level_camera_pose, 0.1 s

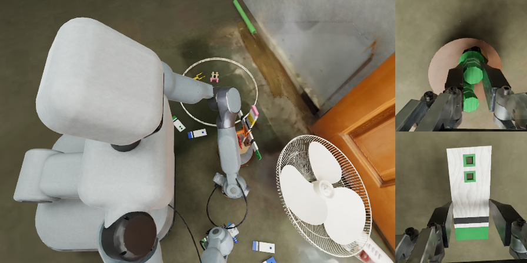R 71 1223 -71, -5 100 -3, 51 -1 -86, 41. L 163 1235 182, 3 99 13, 49 -13 86, 18. Camera 1290, 0 93 38, 100 0 0
R518806232495600497551499414041 L541809295503599513549487586018

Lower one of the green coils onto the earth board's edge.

R518806232495600497550499414000 L541807295503599513549487586000
